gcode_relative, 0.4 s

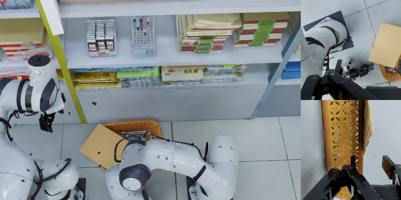R 119 23 -506, 99 14 0, 0 0 100, 48. L 190 292 -2, -17 6 -98, 92 -34 -18, 88. Camera -415 -46 1306, 46 -2 -89, -4 -100 0

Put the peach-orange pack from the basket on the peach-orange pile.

T1 G91 G1 X4.2 Y8.3 Z-1.2 A0.0 B0.0 C0.0 S47.8
